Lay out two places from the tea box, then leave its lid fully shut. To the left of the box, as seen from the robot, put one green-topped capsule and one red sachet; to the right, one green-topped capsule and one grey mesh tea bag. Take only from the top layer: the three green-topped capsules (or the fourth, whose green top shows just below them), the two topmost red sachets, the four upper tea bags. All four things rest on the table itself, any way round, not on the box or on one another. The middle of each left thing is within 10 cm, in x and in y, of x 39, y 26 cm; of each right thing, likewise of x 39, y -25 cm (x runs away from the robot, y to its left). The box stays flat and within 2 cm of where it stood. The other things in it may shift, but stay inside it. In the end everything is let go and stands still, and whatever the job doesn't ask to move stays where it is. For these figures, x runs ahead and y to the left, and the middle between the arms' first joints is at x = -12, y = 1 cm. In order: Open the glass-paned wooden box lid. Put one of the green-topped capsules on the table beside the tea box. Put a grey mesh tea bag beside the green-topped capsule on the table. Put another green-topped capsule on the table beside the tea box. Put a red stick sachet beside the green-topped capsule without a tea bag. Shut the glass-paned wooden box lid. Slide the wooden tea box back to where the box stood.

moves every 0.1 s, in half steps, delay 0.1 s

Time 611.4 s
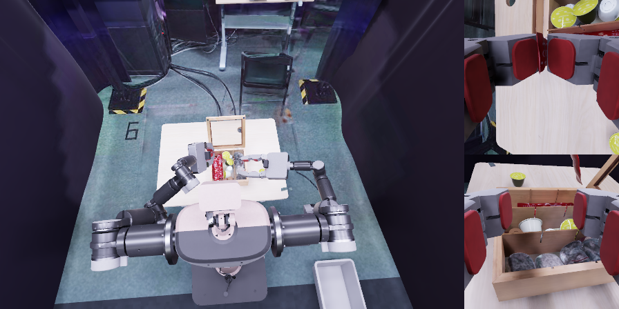C562 R515826405409538518515490598069e610780328 L471813421526577558507559419006e414773330

hold
hold
hold
hold
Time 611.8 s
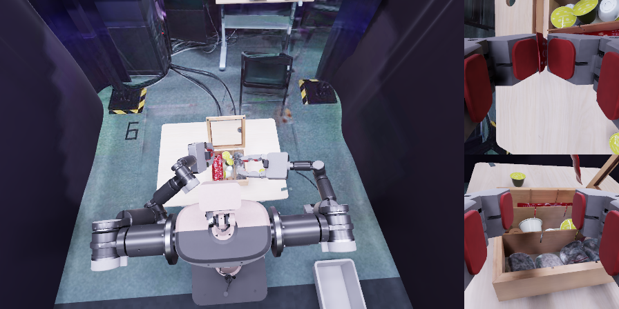C562 R515826405409538518515490598068e610780328 L471813421526577558507559419006e414773330

hold
hold
hold
hold
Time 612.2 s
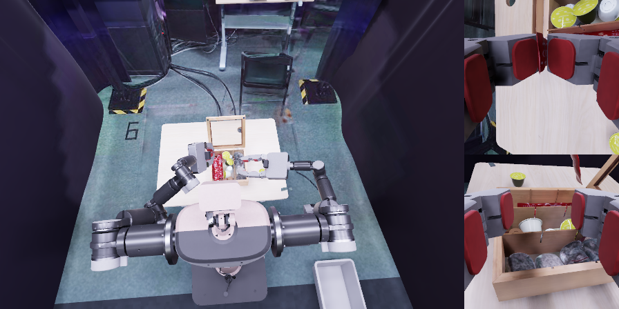C562 R515826405409538518515490598071e610780328 L471813421526577558507559419006e414773330

hold
hold
hold
hold
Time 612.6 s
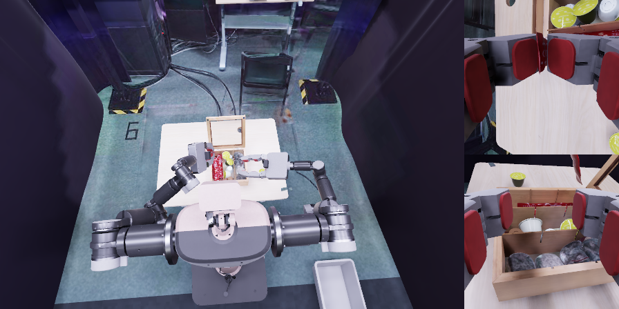C562 R515826405409538518515490598070e610780328 L471813421526577558507559419006e414773330

hold
hold
hold
hold
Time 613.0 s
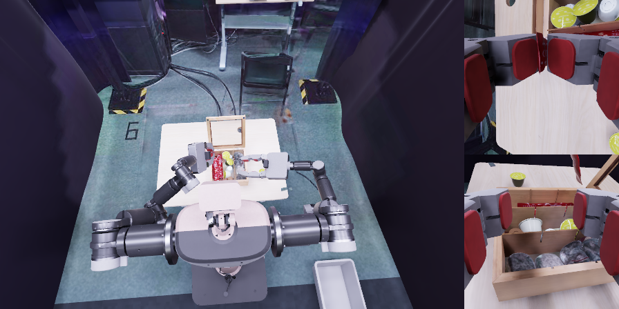C562 R515826405409538518515490598070e610780328 L471813421526577558507559419006e414773330

hold
hold
hold
hold
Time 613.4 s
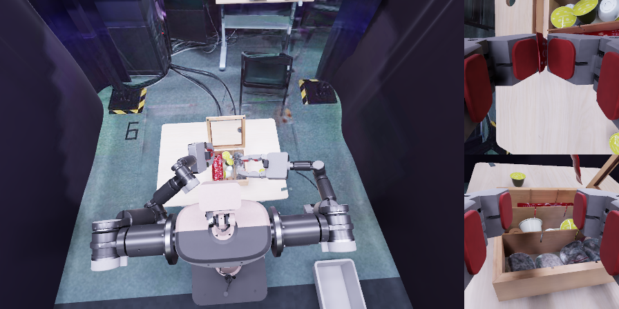C562 R515826405409538518515490598069e610780328 L471813421526577558507559419006e414773330

hold
hold
hold
hold
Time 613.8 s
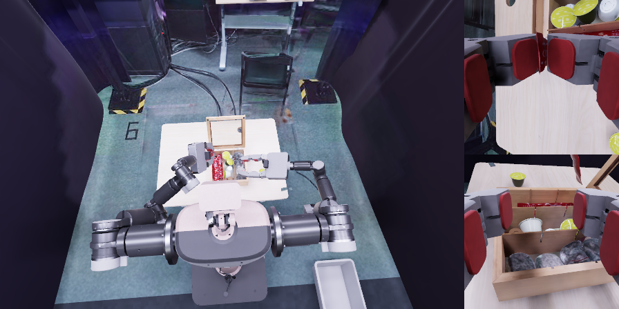C562 R515826405409538518515490598069e610780328 L471813421526577558507559419006e414773330

hold
hold
hold
hold
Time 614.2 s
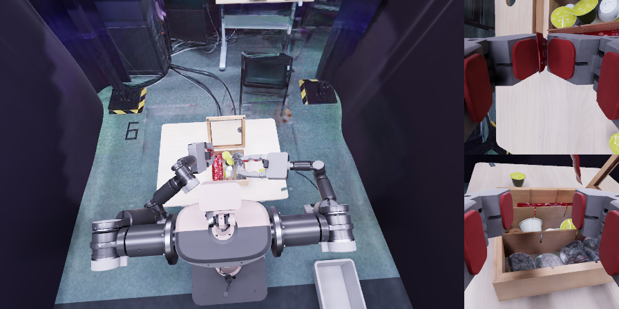C562 R515826405409538518515490598068e610780328 L471813421526577558507559419006e414773330

hold
hold
hold
hold
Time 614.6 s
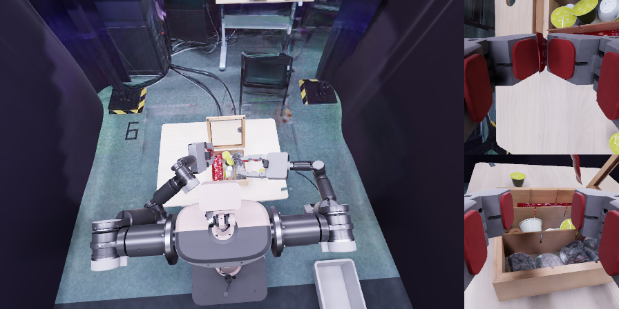C562 R515826405409538518515490598069e610780328 L471813421526577558507559419006e414773330

hold
hold
hold
hold
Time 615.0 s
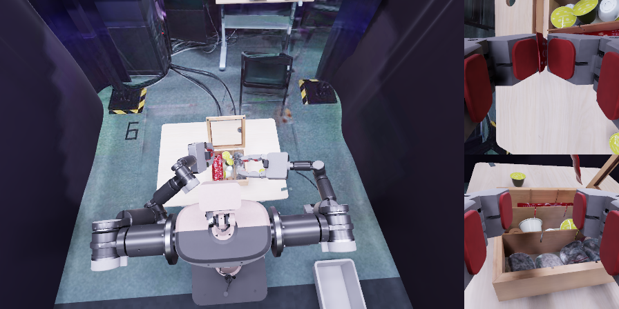C562 R515826405409538518515490598070e610780328 L471813421526577558507559419006e414773330

hold
hold
hold
hold
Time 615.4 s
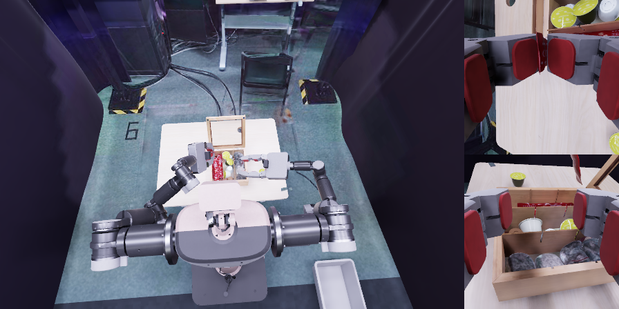C562 R515826405409538518515490598069e610780328 L471813421526577558507559419006e414773330

hold
hold
hold
hold
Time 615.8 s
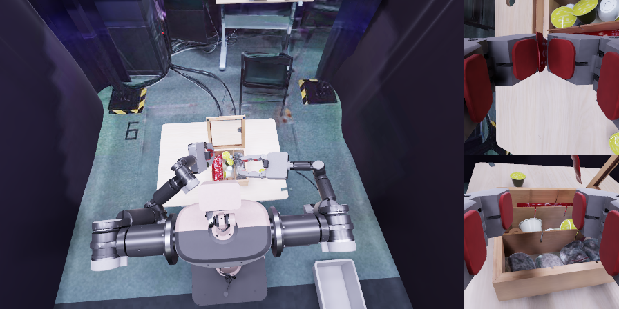C562 R515826405409538518515490598068e610780328 L471813421526577558507559419006e414773330

hold
hold
hold
hold
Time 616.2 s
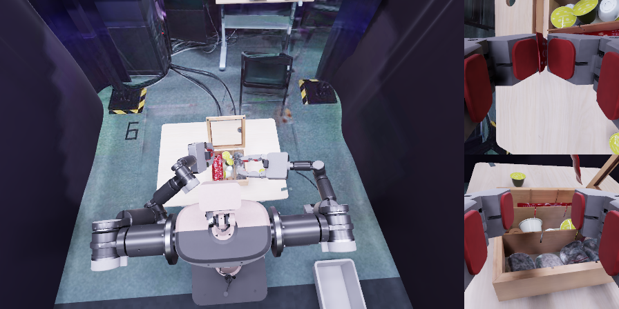C562 R515826405409538518515490598068e610780328 L471813421526577558507559419006e414773330

hold
hold
hold
hold
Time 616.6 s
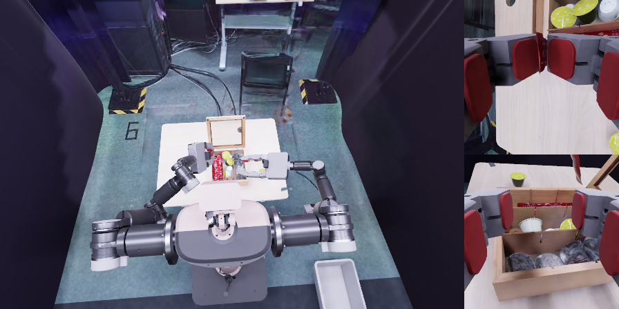C562 R515826405409538518515490598069e610780328 L471813421526577558507559419006e414773330

hold
hold
hold
hold
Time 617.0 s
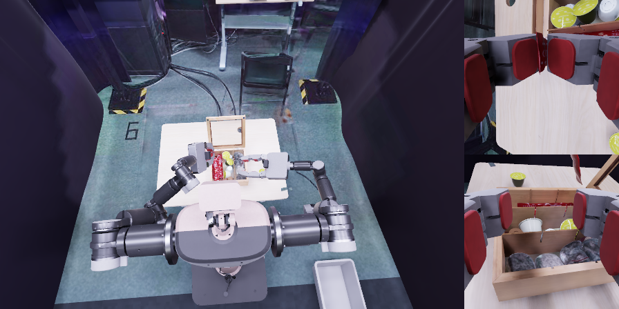C562 R515826405409538518515490598070e610780328 L471813421526577558507559419006e414773330

hold
hold
hold
hold
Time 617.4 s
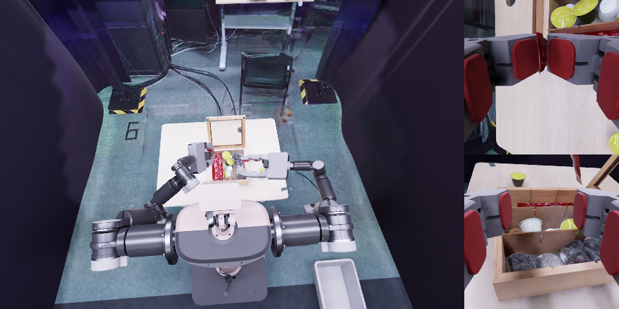C562 R515826405409538518515490598070e610780328 L471813421526577558507559419006e414773330

hold
hold
hold
hold
